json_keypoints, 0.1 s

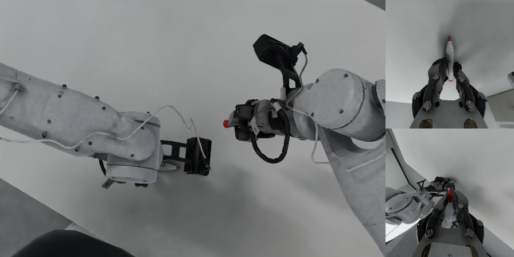R 399 8 179, -20 54 -82, 28 -77 -58, 10. L 270 120 13, 0 0 -100, -90 -43 0, 13. Camera 218 -14 1045, 15 9 -98, 50 -87 0
{"right": {"points": [423.3, -56.4, 276.9, 394.7, 20.0, 187.6, 403.2, -3.4, 170.1]}, "left": {"points": [269.9, 120.3, 132.8, 255.6, 113.2, 12.7, 285.2, 127.4, 12.8]}}

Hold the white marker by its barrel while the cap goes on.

{"right": {"points": [423.4, -56.5, 276.9, 396.3, 15.9, 184.5, 401.9, 0.5, 173.0]}, "left": {"points": [278.6, 124.7, 164.1, 270.2, 117.8, 44.1, 288.3, 126.3, 44.1]}}
